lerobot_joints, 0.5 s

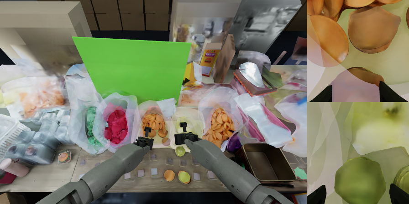R joints -13 -25 44 74 -55 -34 -26, 565 -139 41, 48 9 -87, 13 -99 -3, 74. L joints 19 27 -58 -73 60 29 -30, 543 101 23, 49 -9 -86, -22 -98 -2, 51. Torso joints -100. Base. Camera 159 59 943, 63 0 -78, 0 -100 0
{"right_j1.pos": -13.2, "right_j2.pos": -25.1, "right_j3.pos": 43.7, "right_j4.pos": 74.2, "right_j5.pos": -55.2, "right_j6.pos": -34.3, "right_j7.pos": -26.5, "right_grip.pos": 82, "left_j1.pos": 18.6, "left_j2.pos": 27.1, "left_j3.pos": -57.8, "left_j4.pos": -73.5, "left_j5.pos": 60.4, "left_j6.pos": 28.7, "left_j7.pos": -29.9, "left_grip.pos": 57, "t1.pos": -100.0, "forward.pos": 0.0, "left.pos": 0.0, "turn_left.pos": 0.0}

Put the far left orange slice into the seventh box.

{"right_j1.pos": -13.2, "right_j2.pos": -25.1, "right_j3.pos": 43.7, "right_j4.pos": 74.2, "right_j5.pos": -55.2, "right_j6.pos": -34.3, "right_j7.pos": -26.5, "right_grip.pos": 82, "left_j1.pos": 18.6, "left_j2.pos": 28.0, "left_j3.pos": -57.2, "left_j4.pos": -76.6, "left_j5.pos": 61.6, "left_j6.pos": 30.9, "left_j7.pos": -31.5, "left_grip.pos": 56, "t1.pos": -100.0, "forward.pos": 0.0, "left.pos": 0.0, "turn_left.pos": 0.0}
